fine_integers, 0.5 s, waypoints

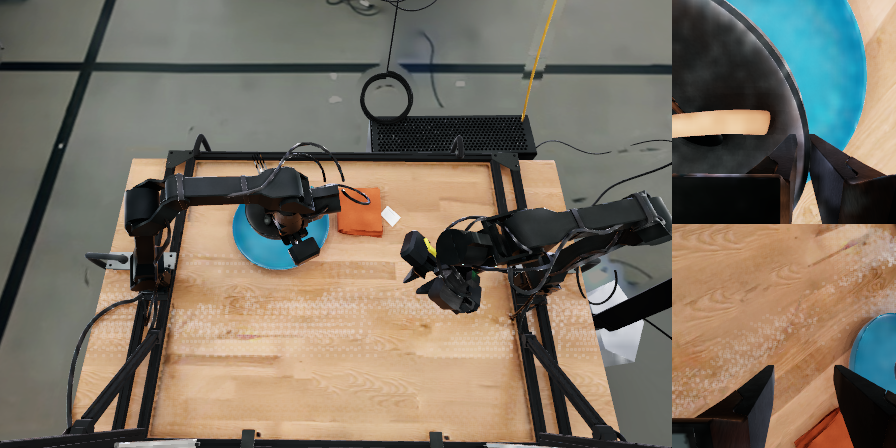R -63 -141 235, -12 59 -80, 46 75 48, 32. L 89 126 124, 7 9 -99, -86 -49 -11, 6. Camera -289 10 1029, 41 1 -91, 1 -100 0
-6259,-14102,23465,-6035,-26949,-8397,3179,8864,12615,12439,-26224,15156,-303,557

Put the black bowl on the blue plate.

-6260,-14103,23471,-6027,-26934,-8410,3246,9182,12521,11307,-26125,15136,-327,0
